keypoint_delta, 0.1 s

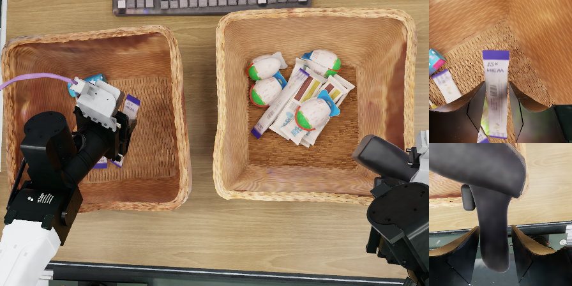R 179 619 -84, 3 92 40, 100 0 -10, 40. L -250 771 72, 36 65 67, 90 -3 -44, 29. Camera 855, -11 99 3, 99 11 0

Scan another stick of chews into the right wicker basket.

R500500500539501497460500504 L499487503498486512507484509
